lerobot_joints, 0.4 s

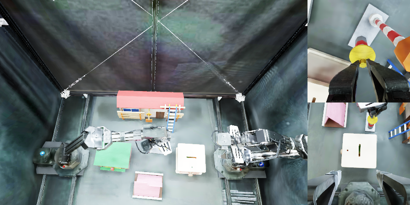R joints -1 -50 20 0 92 0, -4 -301 340, 1 45 -89, 100 0 1, 54. L joints 8 37 -35 -1 87 162, 64 -62 115, 0 1 -100, 91 41 0, 11. Camera -216 4 1238, 43 -1 -90, 2 -100 2
{"right_j1.pos": -0.8, "right_j2.pos": -50.3, "right_j3.pos": 20.4, "right_j4.pos": 0.4, "right_j5.pos": 91.7, "right_j6.pos": 0.1, "right_grip.pos": 85, "left_j1.pos": 7.6, "left_j2.pos": 37.0, "left_j3.pos": -35.3, "left_j4.pos": -0.5, "left_j5.pos": 87.2, "left_j6.pos": 162.1, "left_grip.pos": 17}

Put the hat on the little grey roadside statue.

{"right_j1.pos": -0.8, "right_j2.pos": -50.3, "right_j3.pos": 20.4, "right_j4.pos": 0.4, "right_j5.pos": 91.7, "right_j6.pos": 0.1, "right_grip.pos": 84, "left_j1.pos": 7.5, "left_j2.pos": 37.2, "left_j3.pos": -33.7, "left_j4.pos": -0.4, "left_j5.pos": 85.4, "left_j6.pos": 162.0, "left_grip.pos": 8}
